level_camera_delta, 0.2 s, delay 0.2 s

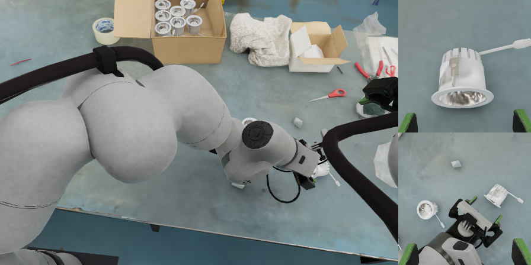R 392 456 306, 6 88 47, 72 28 -63, 86. L 388 798 340, 66 75 10, 16 -1 -99, 86. Camera 848, 6 87 49, 100 -7 0

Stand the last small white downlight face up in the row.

R500500500 L528529506502500500501
